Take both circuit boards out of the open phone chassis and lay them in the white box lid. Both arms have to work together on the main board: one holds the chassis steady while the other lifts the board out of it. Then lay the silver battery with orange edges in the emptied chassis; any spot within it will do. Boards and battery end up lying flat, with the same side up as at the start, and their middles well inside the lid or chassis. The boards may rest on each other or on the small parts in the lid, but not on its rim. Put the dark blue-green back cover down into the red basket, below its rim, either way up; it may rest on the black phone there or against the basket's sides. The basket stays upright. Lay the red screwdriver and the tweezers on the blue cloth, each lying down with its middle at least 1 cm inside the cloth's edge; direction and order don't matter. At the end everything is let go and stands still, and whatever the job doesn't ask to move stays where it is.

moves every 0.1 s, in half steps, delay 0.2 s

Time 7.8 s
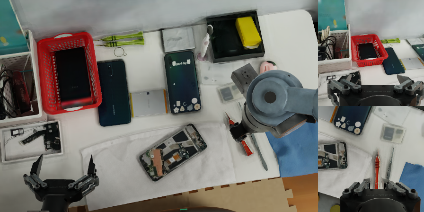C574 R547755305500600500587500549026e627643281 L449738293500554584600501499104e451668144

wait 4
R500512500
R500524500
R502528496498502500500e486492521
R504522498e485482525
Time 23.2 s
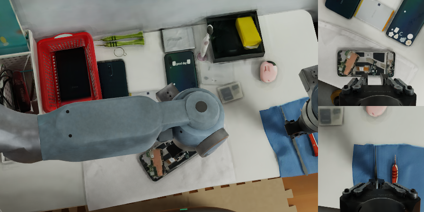C574 R578763307501600500596499528005e627614287 L513755296499600500583501556029e426663279

R500500500500500500515 L498524500500498500500
R500500500500500500515 L498548502
R500500500500500500512 L497548494
R500500500 L501532492
R500480500 L503514494
R500464500 L503506494
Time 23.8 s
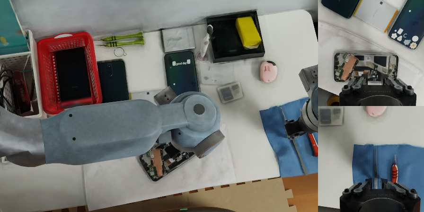C574 R578763307501600500596499528019e628613287 L512762297499600501582501557029e426665278

R496466500 L503504494
R496472496 L503504494
R498474496 L503502494
R500478496 L503502494
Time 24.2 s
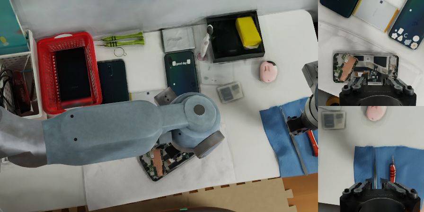C574 R578756307501600501596499528019e630610284 L512763297499600501582501557029e427665278

R500482496e500480498 L503502494
R501486494e496480502 L503502494
R496484498 L503502494
R496484498 L500502496
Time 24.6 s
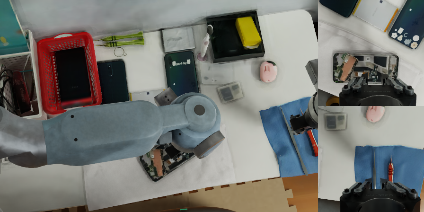C574 R578753307501600501596499528019e631607283 L512763297499600501583501556029e427665278

R500486496
R500494496
R500498496e496492504
R500500496
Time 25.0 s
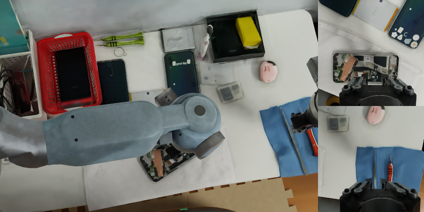C574 R578750307501600501596499528019e631605282 L512763297499600501583501556029e427665278

hold
R498500496
hold
hold
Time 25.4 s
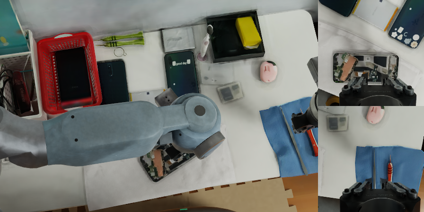C574 R578750307501600501596499528019e630605283 L512763297499600501583501556029e427665278

hold
hold
L500500498498498502477
L500500498498498502477
L502500502500500500485
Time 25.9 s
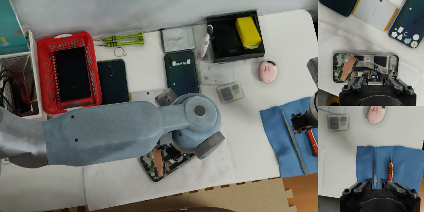C574 R578750307501600500596499528019e630605283 L512763296498600500582502557021e427665278

L500500504502500500489
L500500504502500500489
L500500502502500500489
hold
